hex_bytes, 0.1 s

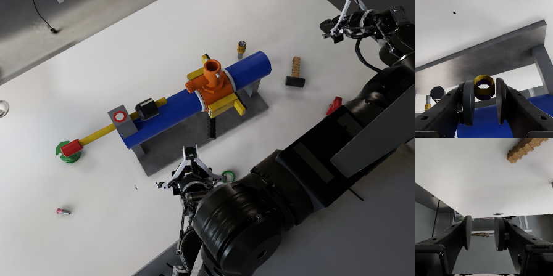R 369 695 651, -35 64 69, -89 -1 -45, 35. L -53 738 214, -21 73 65, -98 -15 -16, 23. Camera 852, 0 93 37, 100 0 0

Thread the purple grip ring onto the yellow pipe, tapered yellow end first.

80080080080080080095B6C983683B84A75A957DF3
